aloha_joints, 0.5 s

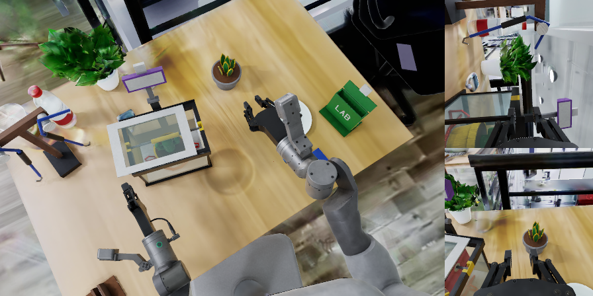R joints 2 9 -19 -120 13 45 -6, 514 -56 295, 90 34 -26, 35 -94 0, 26. L joints 37 8 7 -115 -100 -28 -15, 385 298 181, 94 34 0, 0 0 100, 26. Camera 177 83 1025, 31 -6 -95, -18 -98 0
[0.639, 0.132, 0.122, -2.003, -1.742, -0.497, -0.268, 0.36, 0.039, 0.161, -0.336, -2.093, 0.225, 0.779, -0.108, 0.36]

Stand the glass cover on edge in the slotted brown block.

[0.596, 0.158, 0.137, -1.973, -1.760, -0.517, -0.261, 0.36, 0.039, 0.161, -0.336, -2.093, 0.225, 0.779, -0.108, 0.36]
